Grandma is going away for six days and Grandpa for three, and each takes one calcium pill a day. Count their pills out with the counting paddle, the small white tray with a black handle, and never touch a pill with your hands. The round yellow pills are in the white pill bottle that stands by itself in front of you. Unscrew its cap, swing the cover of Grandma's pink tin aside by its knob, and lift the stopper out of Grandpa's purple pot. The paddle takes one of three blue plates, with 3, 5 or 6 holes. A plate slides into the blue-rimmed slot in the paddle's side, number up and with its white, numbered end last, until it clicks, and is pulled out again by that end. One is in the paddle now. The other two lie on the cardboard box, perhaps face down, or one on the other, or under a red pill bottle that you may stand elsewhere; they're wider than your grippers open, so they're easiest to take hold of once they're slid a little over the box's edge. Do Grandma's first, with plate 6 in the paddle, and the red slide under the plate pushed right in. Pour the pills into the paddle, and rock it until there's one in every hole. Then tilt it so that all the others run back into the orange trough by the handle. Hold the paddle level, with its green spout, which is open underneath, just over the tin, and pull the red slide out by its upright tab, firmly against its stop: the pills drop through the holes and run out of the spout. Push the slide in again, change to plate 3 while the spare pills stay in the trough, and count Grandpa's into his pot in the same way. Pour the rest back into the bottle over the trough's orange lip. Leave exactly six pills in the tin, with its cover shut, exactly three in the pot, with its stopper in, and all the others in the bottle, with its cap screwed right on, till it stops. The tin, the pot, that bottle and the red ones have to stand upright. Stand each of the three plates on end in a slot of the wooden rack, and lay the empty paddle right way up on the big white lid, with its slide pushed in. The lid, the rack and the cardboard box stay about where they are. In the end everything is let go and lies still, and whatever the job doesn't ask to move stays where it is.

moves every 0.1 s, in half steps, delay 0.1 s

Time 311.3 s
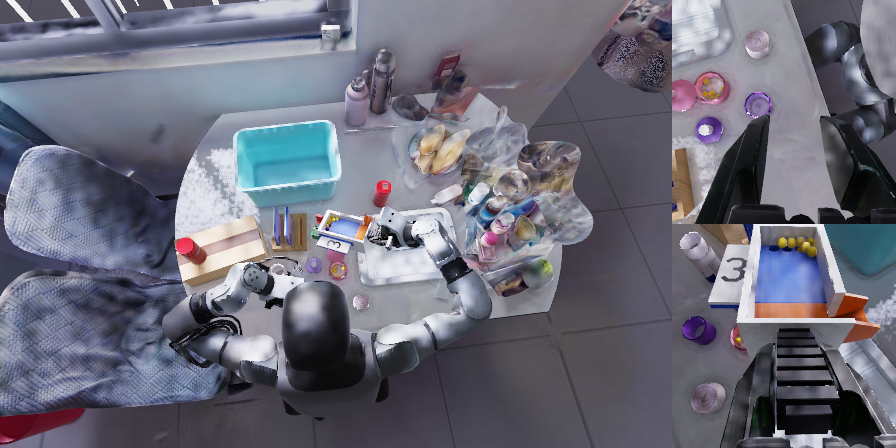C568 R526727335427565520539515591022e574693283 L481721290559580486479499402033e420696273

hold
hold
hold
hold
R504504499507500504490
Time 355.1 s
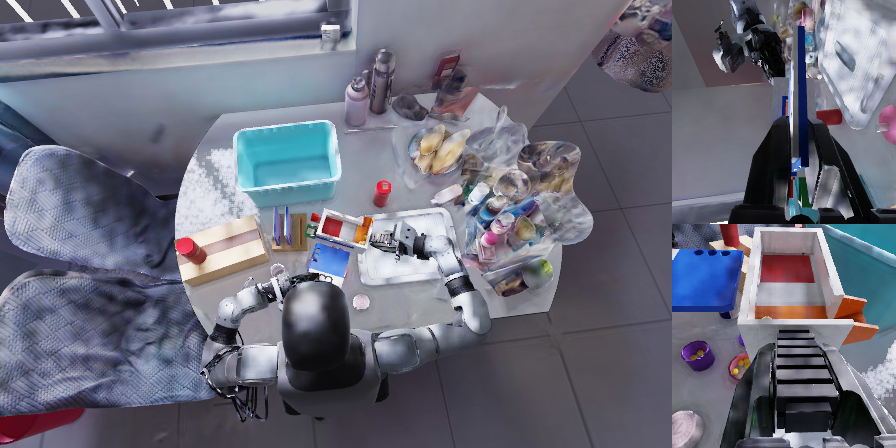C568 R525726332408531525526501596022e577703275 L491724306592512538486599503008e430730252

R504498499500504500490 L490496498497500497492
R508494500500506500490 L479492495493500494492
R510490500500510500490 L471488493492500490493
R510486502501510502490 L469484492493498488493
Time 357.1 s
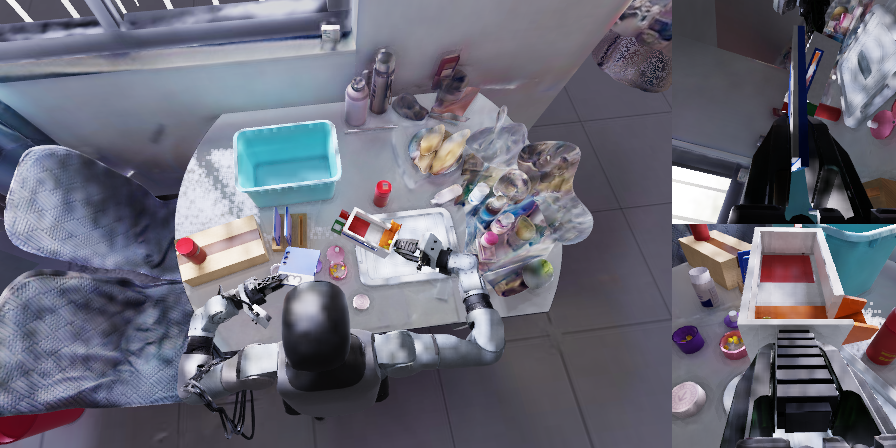C568 R542727328415532541544502590022e580697264 L473715303590496543515596477008e423720243

R511498498 L479478511479488474493
R504498501 L483484510482490479493
L491482512480490479493
L492484517477488476493
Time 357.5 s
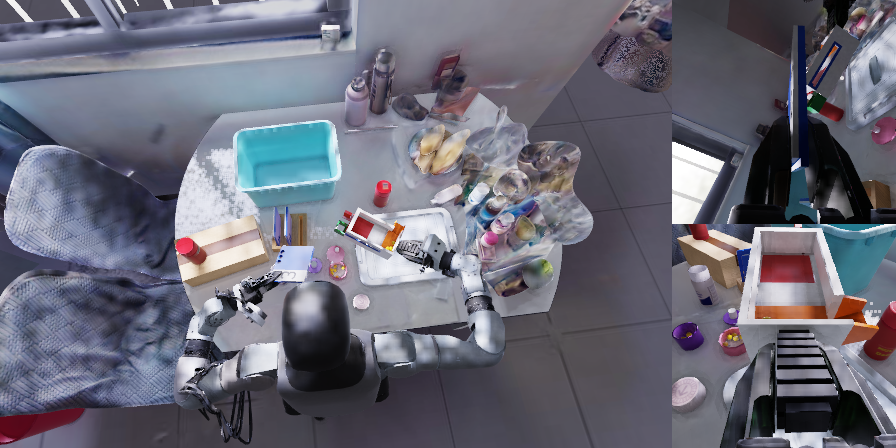C568 R544727327415531542544501590022e580697264 L470713305586490549528591469008e422717241

L494484523472484471493
L497484528470484470493
L503488530468482472493
L507492531468482472493
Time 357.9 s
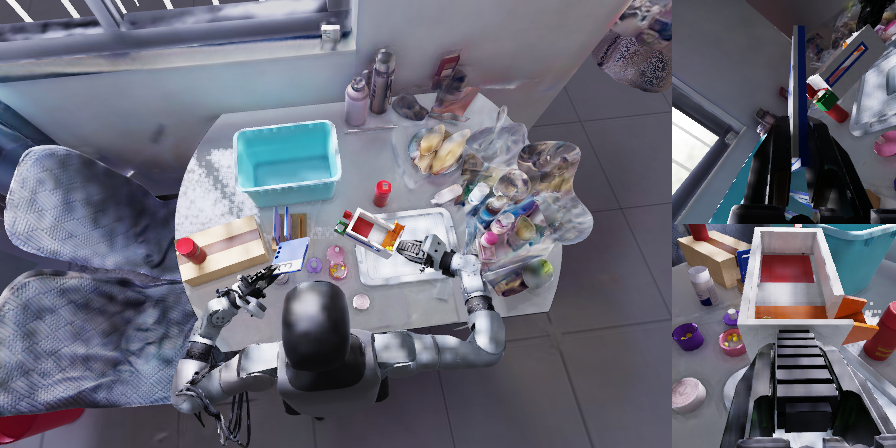C568 R544727327415531542544502590022e580697264 L469710309579485559546579459008e422716239

L511498531469482474493
L512500534469482476493
L511502523477488484493
L511504521479488487493e500506508
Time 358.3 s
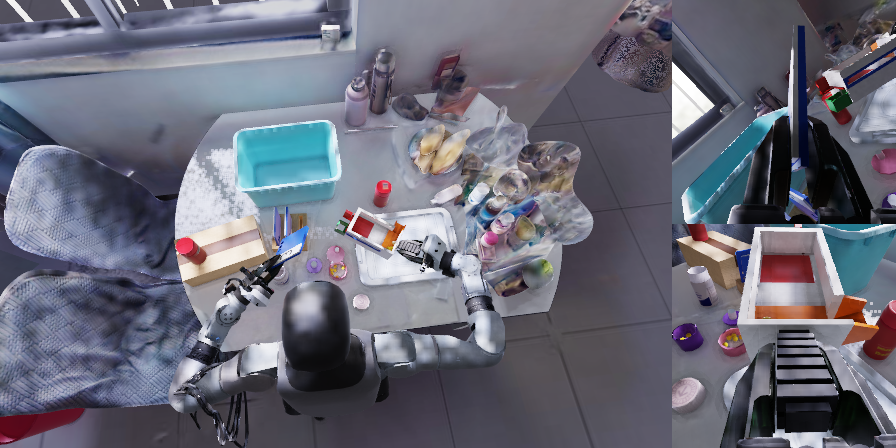C568 R544727327415531542545502589022e580697264 L470709314569485570562562452008e421714240

L512506526477486486493
L513506524479488487493
L513510524478486488493
L513512524477484486493
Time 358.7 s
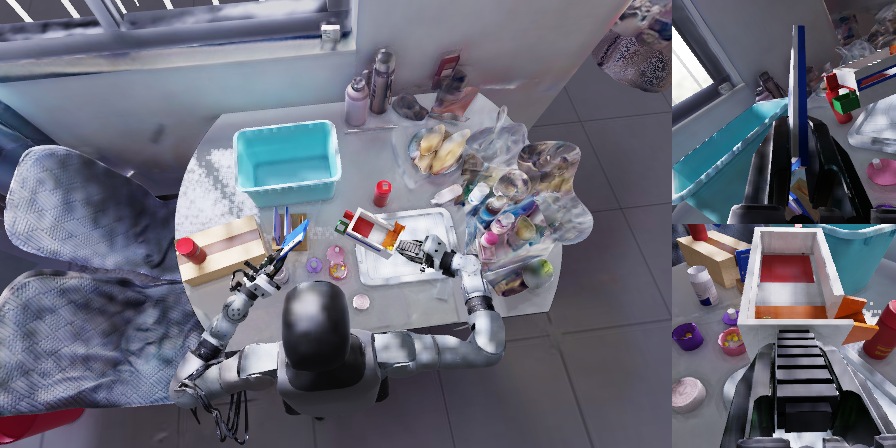C568 R544727327415531542545502589022e580697264 L471709319562488578571550451008e421715243

L513512522478486488493
L511516521476486490493
L510516525476484490493
L511516523478486490493
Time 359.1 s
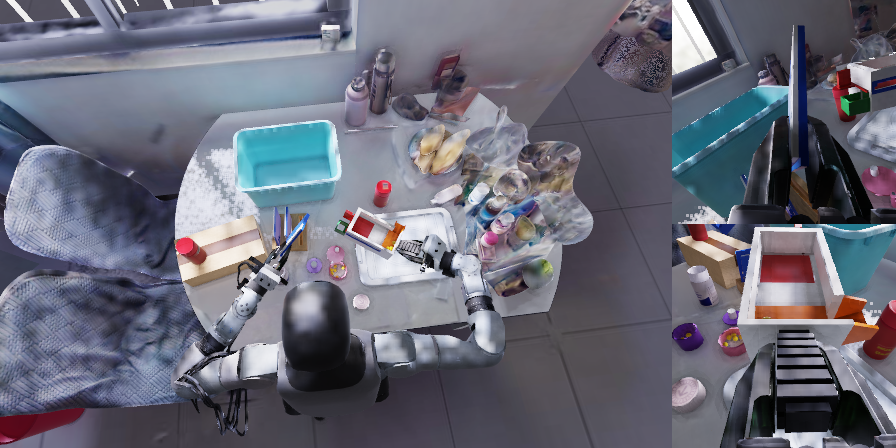C568 R544727327415531542545502589022e580697264 L473710324553494585580537453008e421716248

L511520523476484490493e500502543
L508524525475482492493e503504548
L509522523477484492493
L507526522475484492493
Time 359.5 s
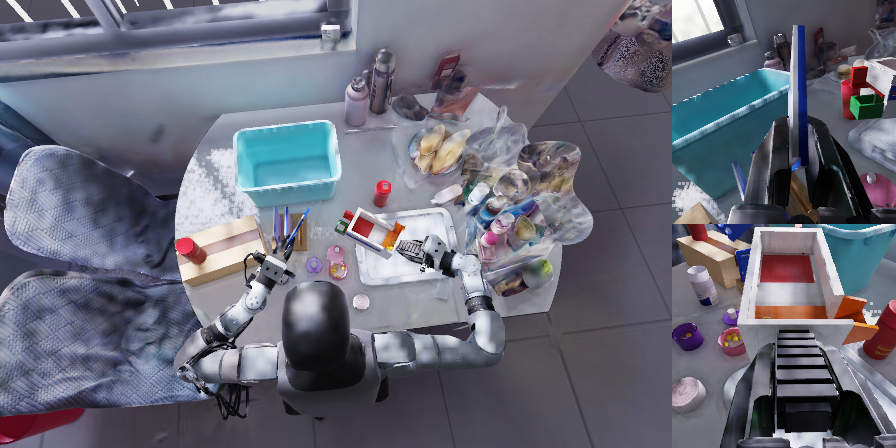C568 R544727327415531542545502589022e580697264 L475712329544502590587526457008e421717256

L506526524475482492493
L507522522477482494493
L503526523476480496493
L500528525476480496493
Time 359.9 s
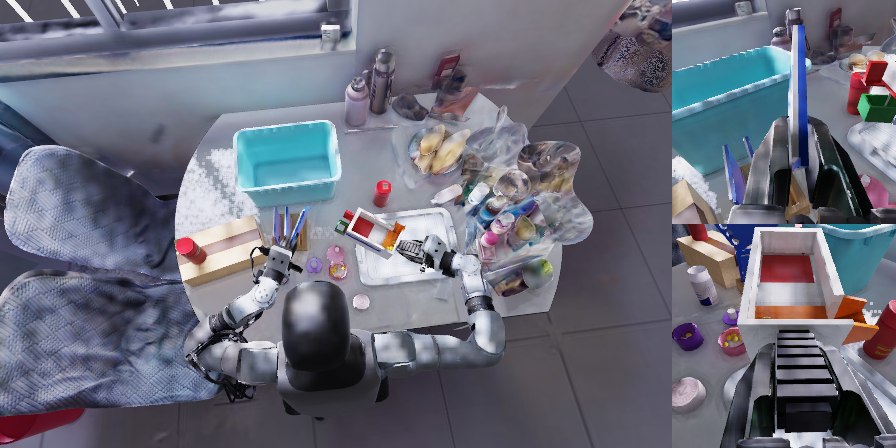C568 R544727327415531542545502589022e580697264 L476715333535512593592515464008e424720265

L500526525478480497493
L498526526478480497493
L498524526478478497493
L498522526480478497493
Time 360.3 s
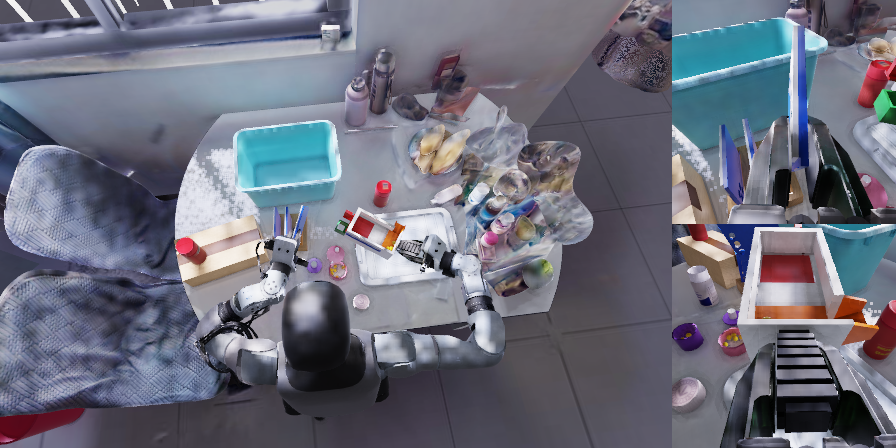C568 R544727327415531542545502589022e580697264 L477719337524524594596507474008e428723273

L496522526480478497493
L494522525482478500493
L494520525484480500493
L496510517490486500493
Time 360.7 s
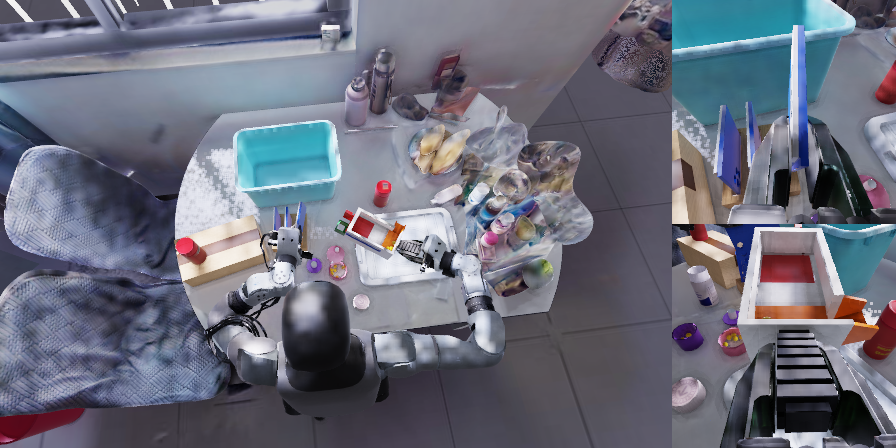C568 R544727327415531542545502589022e580697264 L476724341512536592599503486008e434724279

L496508516492486500493
L496506516494486501493
L498508518492486500493
L496508517494488501493
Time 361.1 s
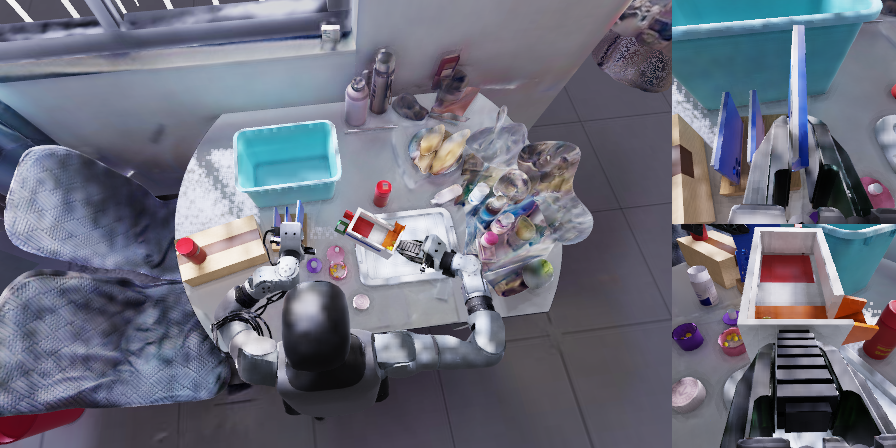C568 R544727327415531542545502589022e580697264 L475727343504544590600502494008e437724283

L498504518494488499493
L499498514498492500493
L502498511
L500500508502498500493
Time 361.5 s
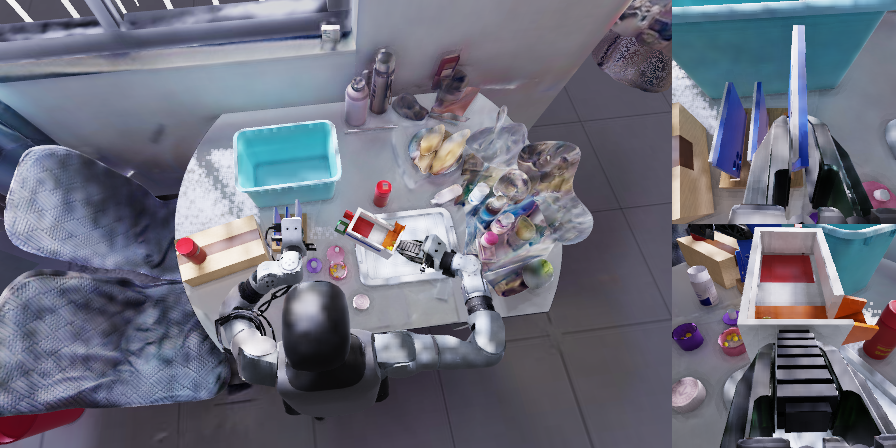C568 R544727327415531542545502589022e580697264 L475730345499549587600501500008e439724284

L502500509
L500498508504496501493
L500498508506496501493
L500498508
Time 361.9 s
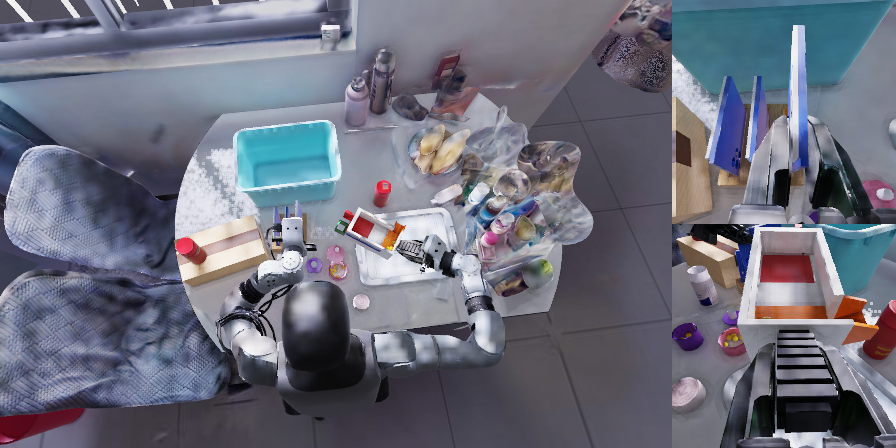C568 R544727327415531542545502589022e580697264 L475732345498550586600501501008e440725284

L500498508
L502496509504498499493
L502496509
L500496508
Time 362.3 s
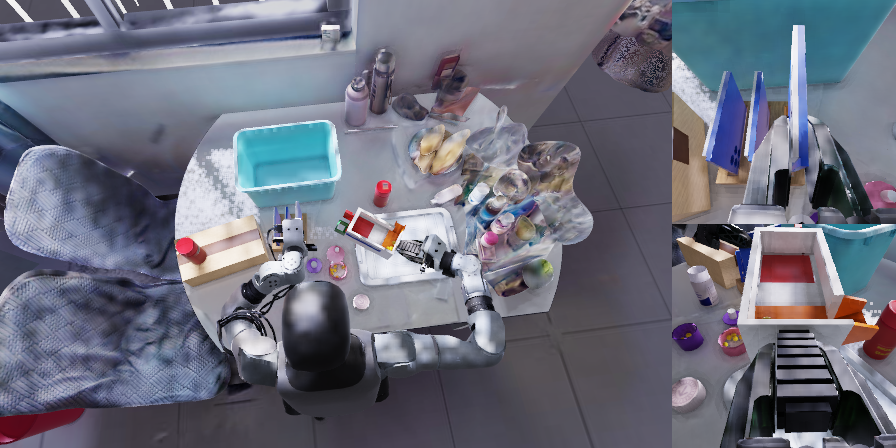C568 R544727327415531542545502589022e580697264 L475733345497551586600501503008e440726284

L500496508
L500496508506498501493
L500496508
L502496509
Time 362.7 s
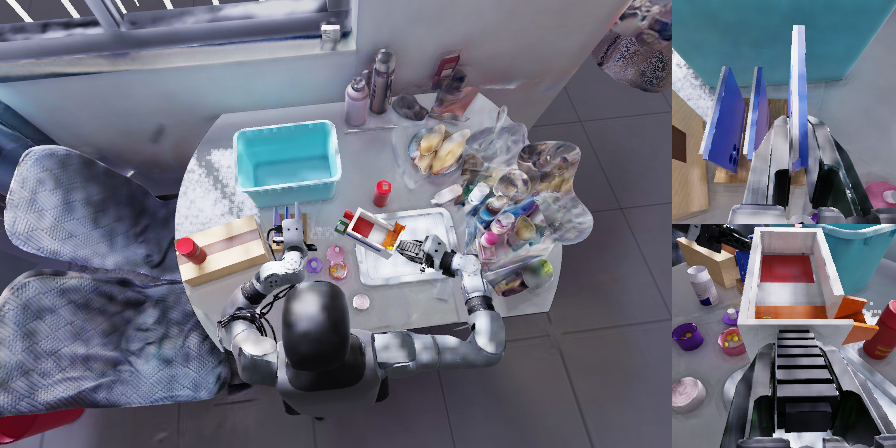C568 R544727327415531542545502589022e580697264 L474735345497551586600501503008e440726283

L502494509
L502490509
L502488507
L502488507
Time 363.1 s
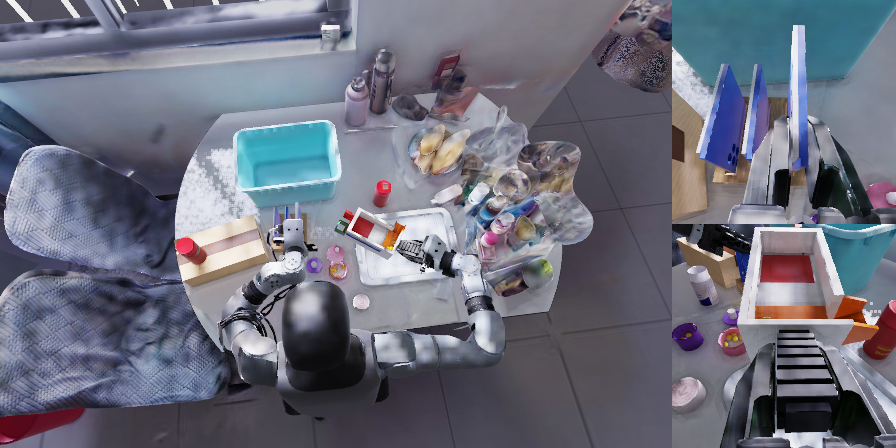C568 R544727327415531542545502589022e580697264 L474736345496552586600501504008e440727283

L502486507
L501486506
L501488506
L502486507
L502486507
L502486507
L502486507
L502486507
L502486507
L502486509
L502486509
L502488507
L501488504
L501488504
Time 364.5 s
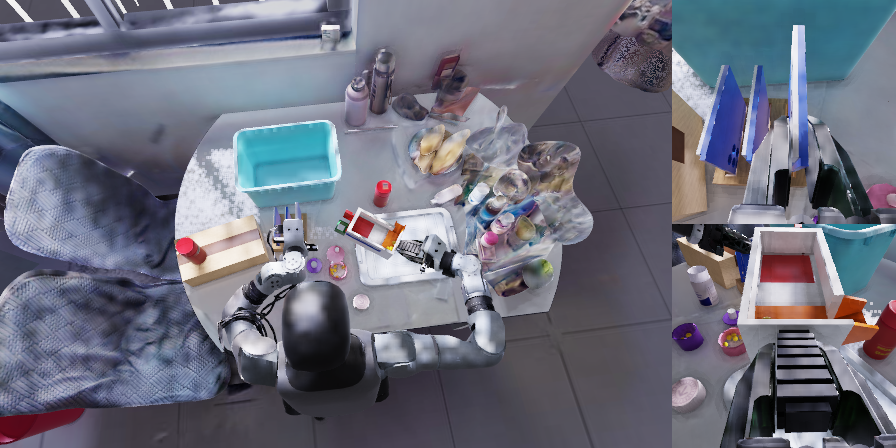C568 R544727327415531542545502589022e580697264 L474736346496551586600502504008e441727283

L503488505
L503488505
L501490504
L503488505
L503488505
L501490504
L503490505
L501492504502500500493
L501496502
L501496502
L503494503
L503494503
L503494503
L503494503
L501494502
L501494502
L501494502
L501494502
L501494502
L501494502
L501494502
L501494502
L501496502
L500496502
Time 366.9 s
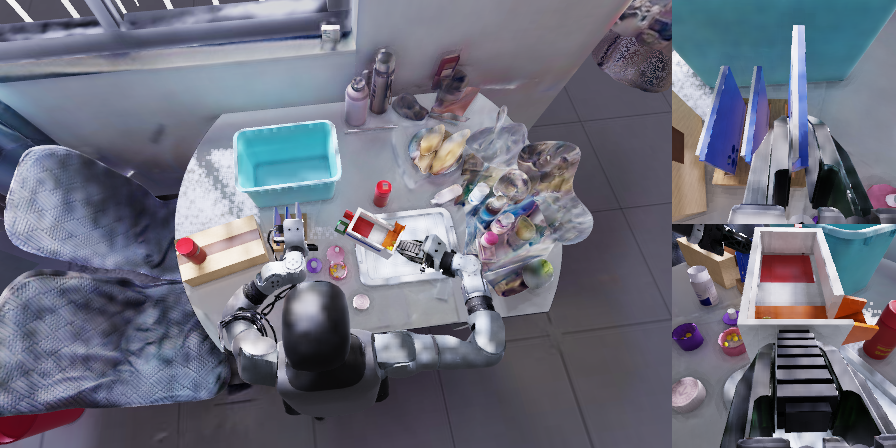C568 R544727327415531542545502589022e580697264 L475736346496551586600502504008e441727283

hold
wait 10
L500506500
L500510502
L497514503502500499493
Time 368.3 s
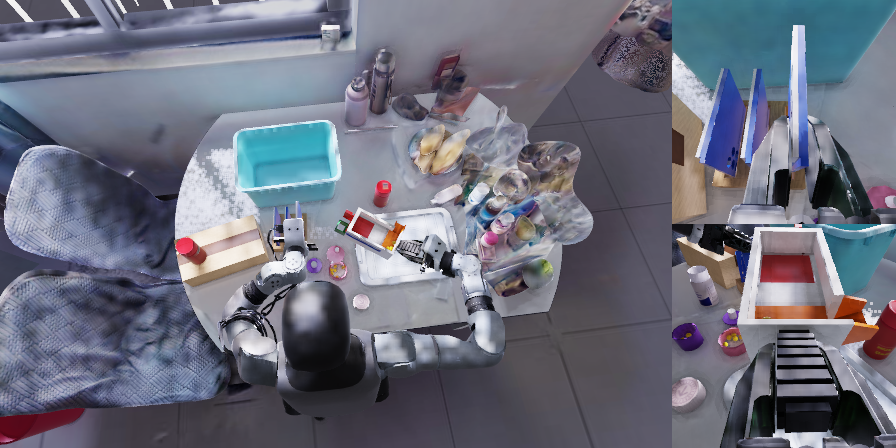C568 R544727327415531542545502589022e580697264 L475735346496550587600502504008e441727283

L498518501
L498520501
L498518500
L498518500
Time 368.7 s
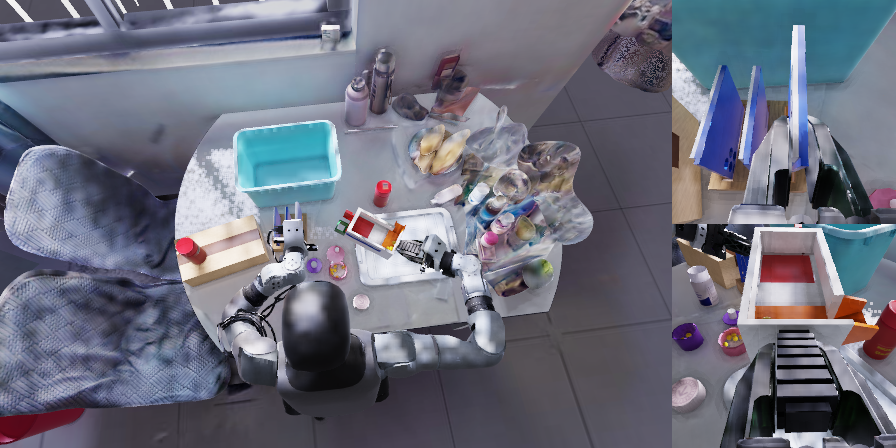C568 R544727327415531542545502589022e580697264 L474737346497549587600501503008e440728282

L500518500
L498518500
L500518498
L500514498
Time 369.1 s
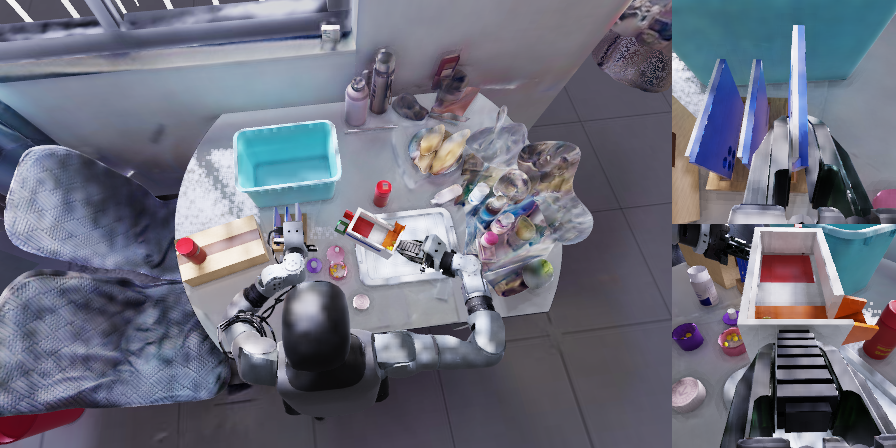C568 R544727327415531542545502589022e580697264 L474739347496549587600501504008e440728281

L500510498
L500508498
L500506498
L500506498
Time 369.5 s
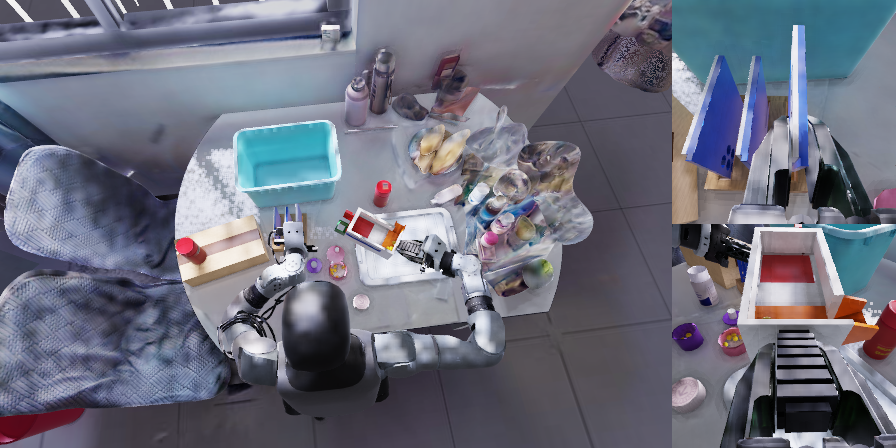C568 R544727327415531542545502589022e580697264 L474740347496549587600501504008e440729280

L500506498
L500506498
L500506498
L500506498
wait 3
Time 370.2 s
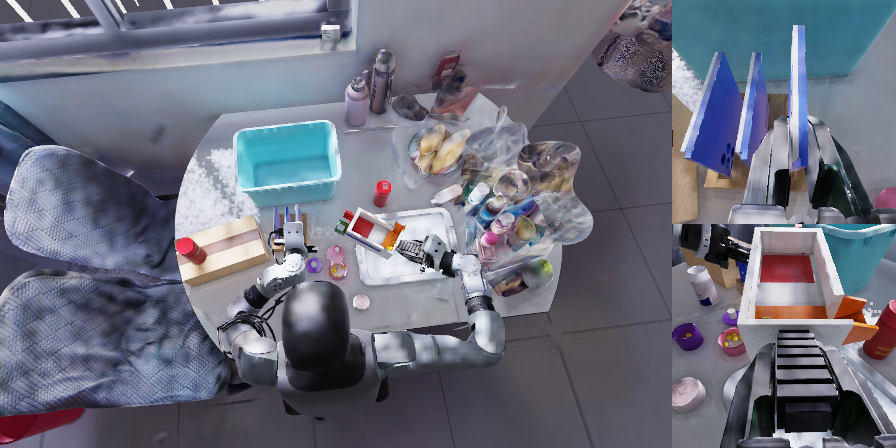C568 R544727327415531542545502589022e580697264 L474741346496549587600501504008e440729280

L501502494
L502504490
L502504492496500499493
L500504498492500500493
L501510504486502499493
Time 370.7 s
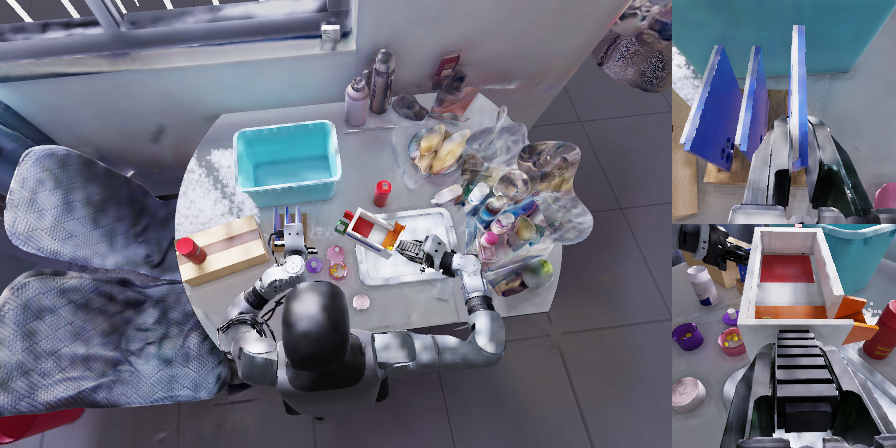C568 R544727327415531542545502589022e580697264 L474742345496550586600501504008e440729280

L500512508484502498493
L500514508486500499493
L501512506490500500493
L501510504492500498493
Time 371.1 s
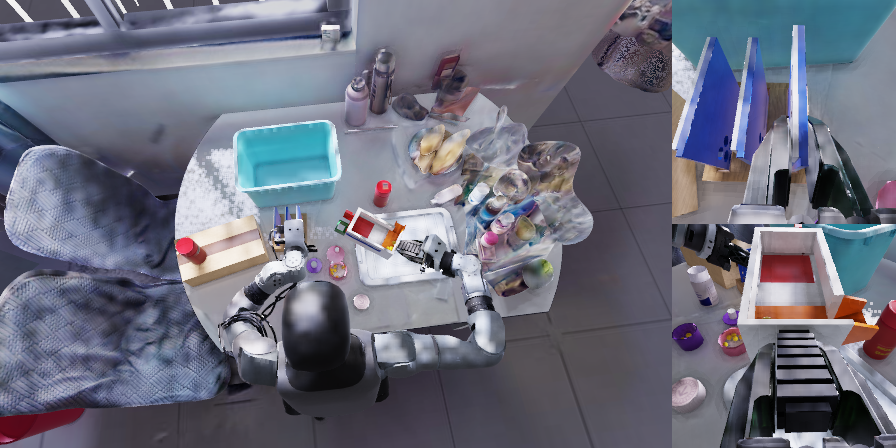C568 R544727327415531542545502589022e580697264 L474744347496557582600501504008e441728282

L501510504494500499493
L501510506494500499493
L501510506494500499493
L501504504
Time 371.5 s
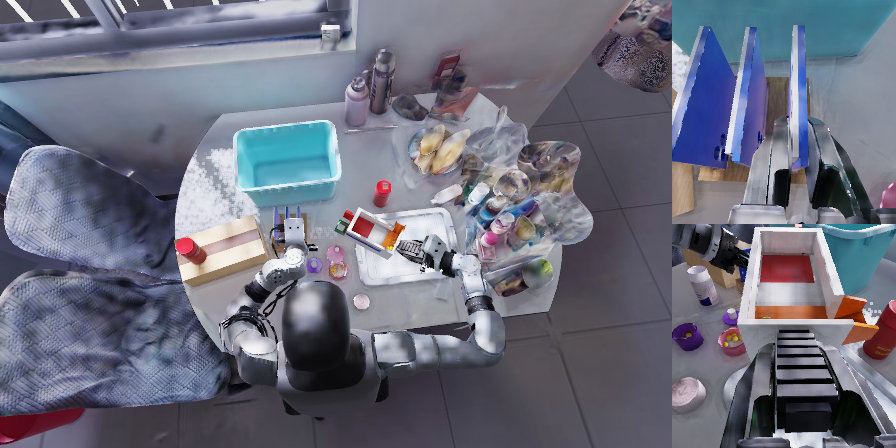C568 R544727327415531542545502589022e580697264 L474746347496560580600501504008e442728283

hold
hold
hold
L502500500500502500519
L500500500500502500519
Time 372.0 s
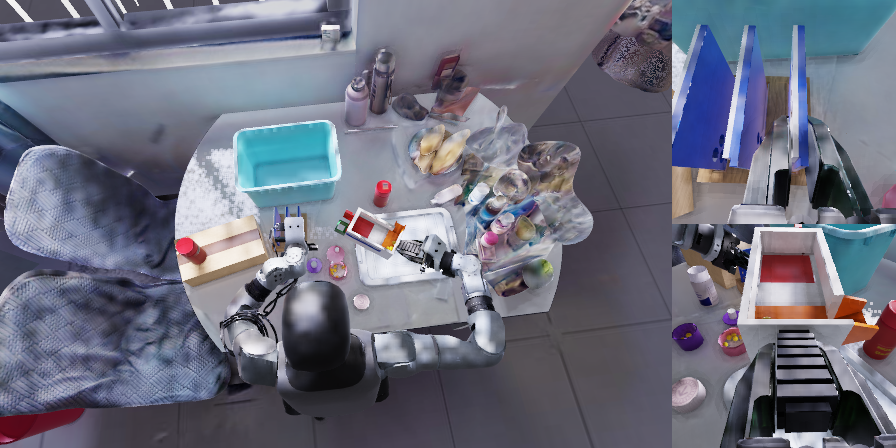C568 R544727327415531542545502589022e580697264 L474746348496561579600501504010e442728283

L500500500500500500514
hold
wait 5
L499490494
L499480485500502500500
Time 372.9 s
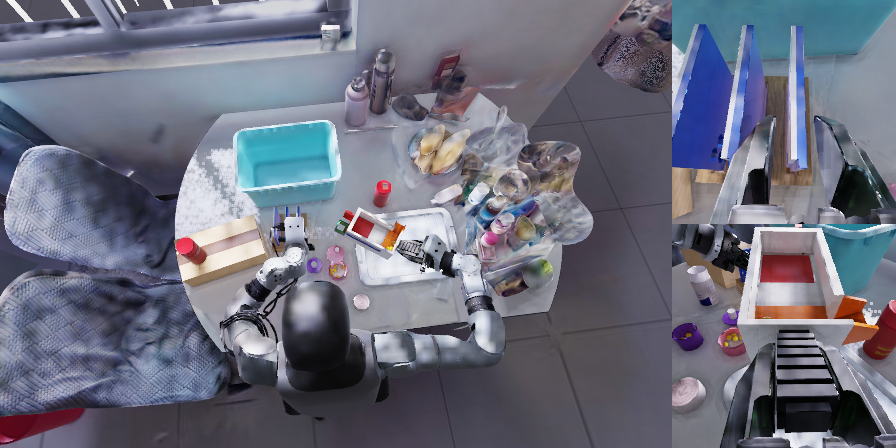C568 R544727327415531542545502589022e580697264 L474746348496561579600501504025e442728283

L499472479
L497472479502504499500
L497472479
L497474479
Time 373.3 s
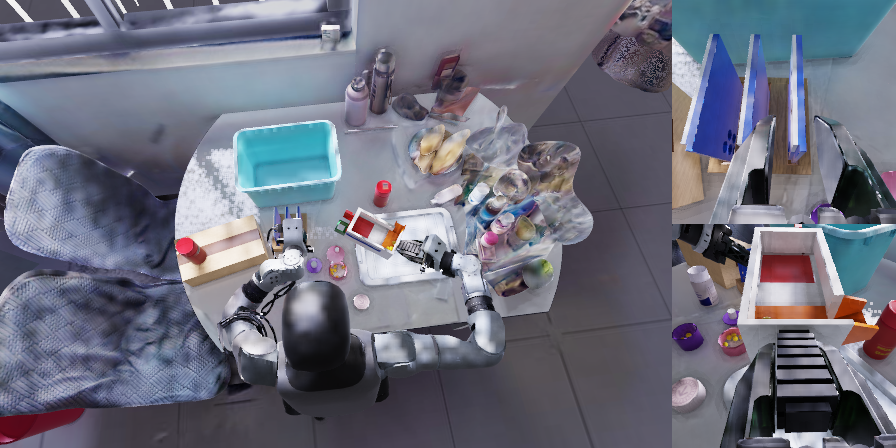C568 R544727327415531542545502589022e580697264 L474742345497560580600500503025e440727283

L497474477
L498480483
R489502495502498500490 L491484486502504499515
R477506492502494500490 L484486488505506497515
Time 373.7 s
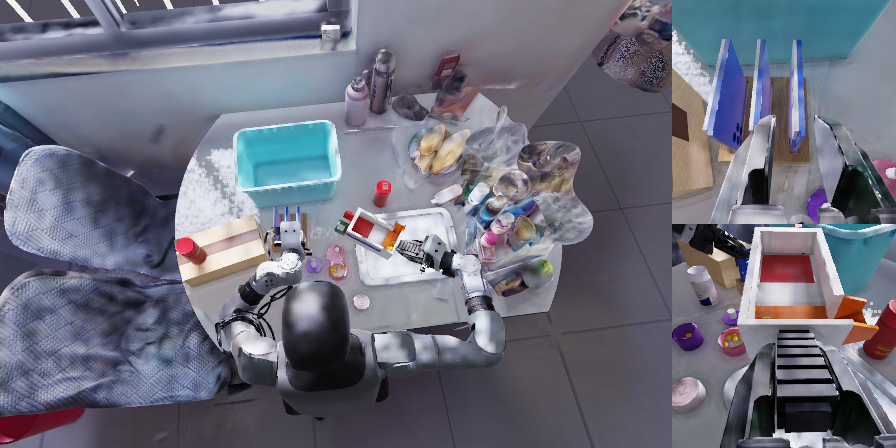C568 R544727327415531542545502590022e580697264 L473738342498560580600500502028e438726282

R468506488502492500490 L479486487507508496508
R466510488500492502490 L482484487507510496500
R466510488500492502490 L482484487507508496500
R466510488500492500490 L482484487507508496500
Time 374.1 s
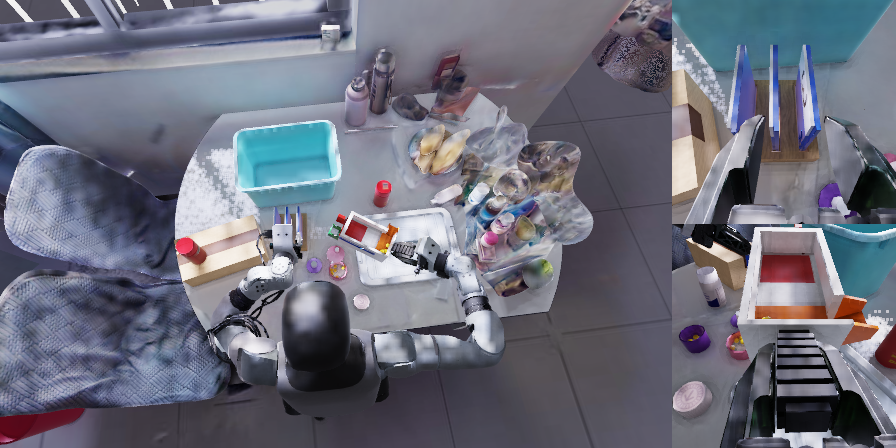C568 R539728326413530539541502591022e580697264 L469735340502556583600498498039e434725278

R464510487500492500490 L481486485507508496500
R464510487498492500490 L481486487507508496500e481500469
R464508487500492500490 L481486487507508496500e481500467
R466508488500494500490 L477484486507508498500
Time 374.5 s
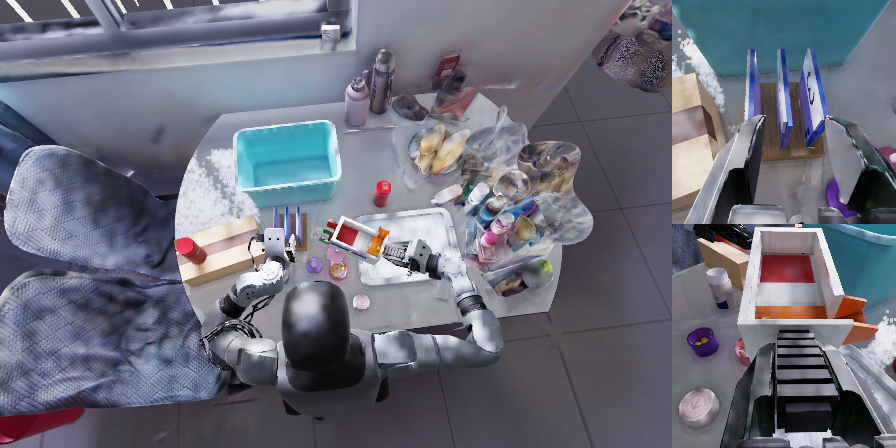C568 R534729324411530535537501593022e580698264 L466733337508553584600495494039e430724273

R464506487500494502490 L472482487508508500500
R462504487500494502490 L475482486507510498500
R462506487500494502490 L477484486507510498500
R463506485500494500490 L475482486509508498500
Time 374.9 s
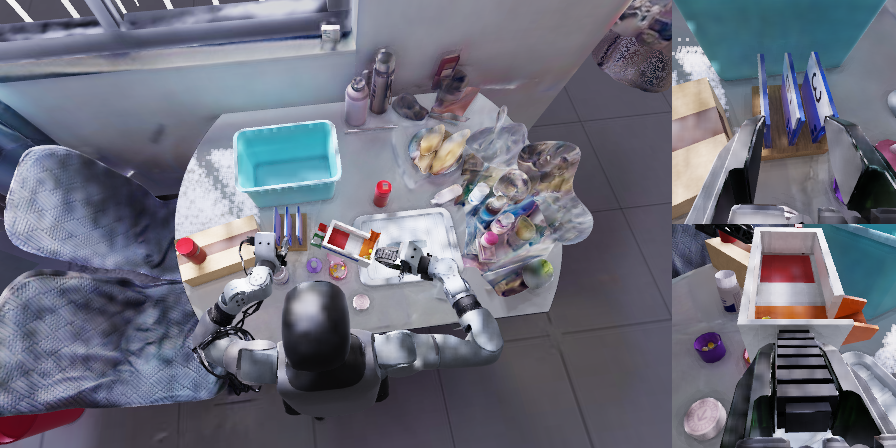C568 R528730322410530532534502594022e579699265 L462731335513550586599494488039e426722267

R462506487500494500490 L474482488509508498500
R464504485500492500490 L472482489508506500500
R464504485500494502490 L474480489508506500500
R464504485500494502490 L474482488508506502500e493494468
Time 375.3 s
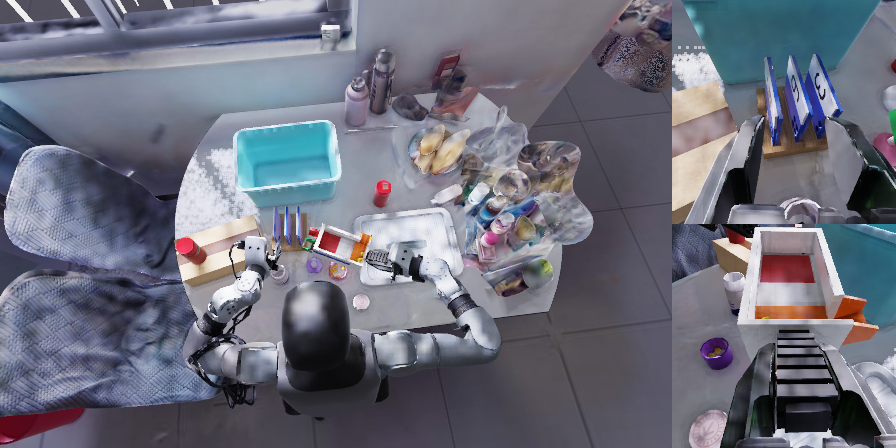C568 R523730321409530530531501595022e579699265 L458729332519547587598493483039e423720260

R463502485 L472482487508506502500
R461502484500494500490 L471484485505506503500
R461502482 L469484484505506503500
R461502482500494502490 L471482485505506503500
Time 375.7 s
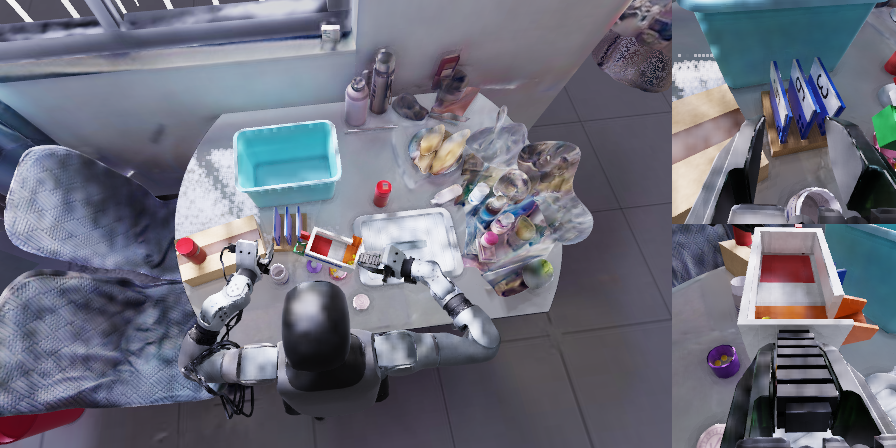C568 R517730319409530528530502596022e579701266 L454726329523544587597493478039e422719254

R463502483500494502490e495520503 L470482487505506503500
R463500485500494502490 L470484487505506503500
R463500485 L471486485505506503500
R463498485502494500490 L469486484503504505500
